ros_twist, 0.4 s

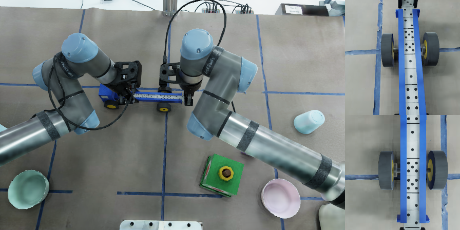R 543 -79 54, 0 0 -100, 100 -2 0, 22. L 549 115 42, 0 -34 -94, -100 1 -1, 33. Camera 195 -22 807, 35 0 -94, 2 -100 1

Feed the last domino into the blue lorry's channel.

right_twist: {linear: {x: 0.003, y: 0.009, z: 0.000}, angular: {x: 0.00, y: 0.00, z: 0.00}}
right_gripper: {position: 0.000}
left_twist: {linear: {x: 0.000, y: 0.000, z: 0.000}, angular: {x: 0.00, y: 0.00, z: 0.00}}
left_gripper: {position: 0.000}
